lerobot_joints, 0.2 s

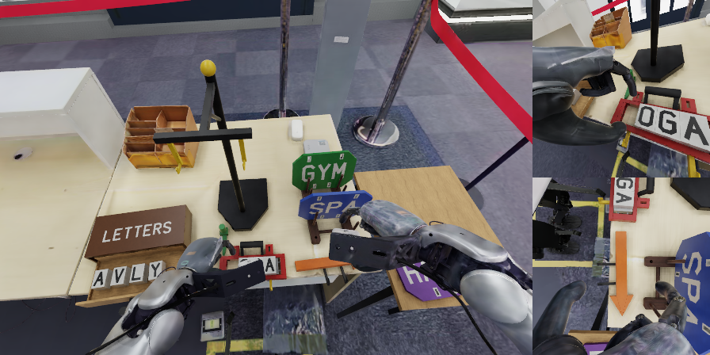R joints -27 -38 38 -103 16 27 22, 395 -198 170, 0 32 -95, 100 6 2, 76, tips 72 59 133, 64 161 132, 38 110 68, 21 117 74, -1 120 70. L joints -15 -2 -32 -76 -53 -19 18, 389 61 53, 0 -38 -93, -100 -4 1, 47, tips 54 -91 137, 45 -156 139, 17 -115 74, -1 -124 83, -22 -128 77. Camera 227 -36 638, 58 0 -82, -4 -100 -3
{"right_j1.pos": -26.5, "right_j2.pos": -37.9, "right_j3.pos": 38.1, "right_j4.pos": -103.3, "right_j5.pos": 15.7, "right_j6.pos": 27.5, "right_j7.pos": 21.5, "right_grip.pos": 73, "right_thumb_x.pos": 71.8, "right_thumb_y.pos": 59.4, "right_thumb_z.pos": 132.6, "right_index_x.pos": 64.2, "right_index_y.pos": 161.4, "right_index_z.pos": 131.9, "right_middle_x.pos": 37.6, "right_middle_y.pos": 110.2, "right_middle_z.pos": 68.0, "right_ring_x.pos": 20.6, "right_ring_y.pos": 116.6, "right_ring_z.pos": 74.0, "right_little_x.pos": -0.9, "right_little_y.pos": 119.9, "right_little_z.pos": 69.7, "left_j1.pos": -15.5, "left_j2.pos": -2.5, "left_j3.pos": -31.5, "left_j4.pos": -76.0, "left_j5.pos": -53.5, "left_j6.pos": -19.1, "left_j7.pos": 18.2, "left_grip.pos": 45, "left_thumb_x.pos": 54.4, "left_thumb_y.pos": -90.9, "left_thumb_z.pos": 137.2, "left_index_x.pos": 44.7, "left_index_y.pos": -155.8, "left_index_z.pos": 138.7, "left_middle_x.pos": 16.9, "left_middle_y.pos": -115.4, "left_middle_z.pos": 74.2, "left_ring_x.pos": -0.8, "left_ring_y.pos": -124.4, "left_ring_z.pos": 83.5, "left_little_x.pos": -22.3, "left_little_y.pos": -127.9, "left_little_z.pos": 77.2}

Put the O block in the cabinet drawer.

{"right_j1.pos": -26.5, "right_j2.pos": -37.9, "right_j3.pos": 38.1, "right_j4.pos": -103.3, "right_j5.pos": 15.7, "right_j6.pos": 27.5, "right_j7.pos": 21.5, "right_grip.pos": 75, "right_thumb_x.pos": 71.9, "right_thumb_y.pos": 59.6, "right_thumb_z.pos": 132.6, "right_index_x.pos": 64.3, "right_index_y.pos": 161.8, "right_index_z.pos": 131.9, "right_middle_x.pos": 37.6, "right_middle_y.pos": 110.2, "right_middle_z.pos": 68.0, "right_ring_x.pos": 20.6, "right_ring_y.pos": 116.6, "right_ring_z.pos": 74.0, "right_little_x.pos": -0.9, "right_little_y.pos": 119.9, "right_little_z.pos": 69.7, "left_j1.pos": -16.0, "left_j2.pos": -3.2, "left_j3.pos": -32.1, "left_j4.pos": -75.2, "left_j5.pos": -54.1, "left_j6.pos": -18.3, "left_j7.pos": 18.1, "left_grip.pos": 46, "left_thumb_x.pos": 54.4, "left_thumb_y.pos": -91.5, "left_thumb_z.pos": 137.1, "left_index_x.pos": 44.7, "left_index_y.pos": -156.0, "left_index_z.pos": 138.7, "left_middle_x.pos": 16.9, "left_middle_y.pos": -115.4, "left_middle_z.pos": 74.2, "left_ring_x.pos": -0.8, "left_ring_y.pos": -124.4, "left_ring_z.pos": 83.4, "left_little_x.pos": -22.3, "left_little_y.pos": -127.9, "left_little_z.pos": 77.2}
